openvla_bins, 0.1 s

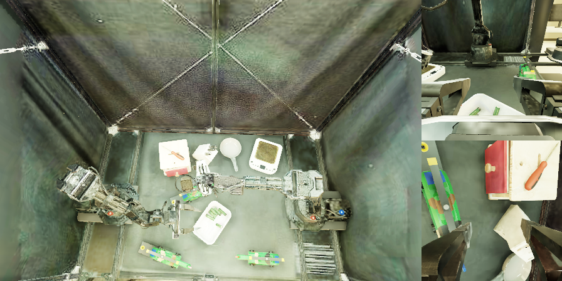R -68 161 1094, -46 3 89, -18 -98 -6, 61. L -50 331 998, 99 6 14, 1 91 -42, 62. Camera 1244, 0 -43 -90

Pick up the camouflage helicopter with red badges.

133 134 124 131 131 113 255 129 130 128 129 130 129 255
